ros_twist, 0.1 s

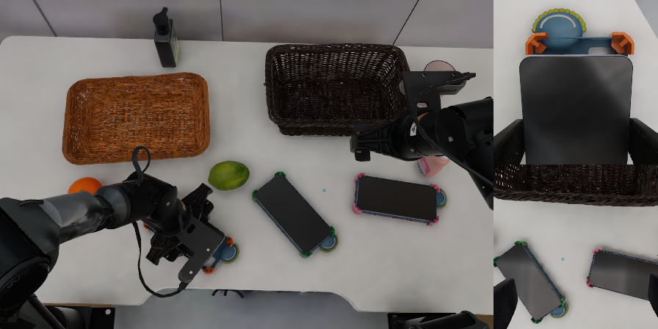R 296 -227 237, 31 13 -94, 12 -99 -9, 99. L 179 101 49, -4 -18 -98, -82 57 -7, 75. Camera 3 1 907, 35 0 -94, 2 -100 1

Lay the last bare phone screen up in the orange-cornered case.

right_twist: {linear: {x: 0.000, y: 0.000, z: 0.000}, angular: {x: 0.00, y: 0.00, z: 0.00}}
right_gripper: {position: 0.100}
left_twist: {linear: {x: -0.009, y: -0.024, z: -0.012}, angular: {x: 0.01, y: -0.04, z: -0.06}}
left_gripper: {position: 0.034}
